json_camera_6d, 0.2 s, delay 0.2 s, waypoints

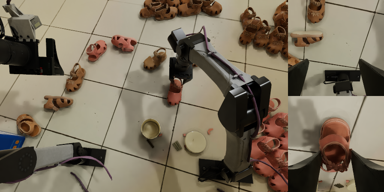R 163 -72 702, 6 24 97, 100 6 -8, 50. L -315 -83 478, 9 -12 99, 99 6 -9, 87. Camera 707, -5 -34 -94
{"right": {"position": [0.163, -0.072, 0.702], "rotation": [0.076, -0.970, 0.233, 0.995, 0.060, -0.075], "gripper": 0.050}, "left": {"position": [-0.315, -0.083, 0.478], "rotation": [0.044, -0.991, -0.125, 0.995, 0.055, -0.087], "gripper": 0.087}}

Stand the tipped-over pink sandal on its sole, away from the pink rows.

{"right": {"position": [0.167, -0.073, 0.705], "rotation": [0.030, -0.973, 0.230, 0.998, 0.014, -0.068], "gripper": 0.043}, "left": {"position": [-0.315, -0.084, 0.477], "rotation": [0.044, -0.991, -0.127, 0.995, 0.055, -0.087], "gripper": 0.087}}
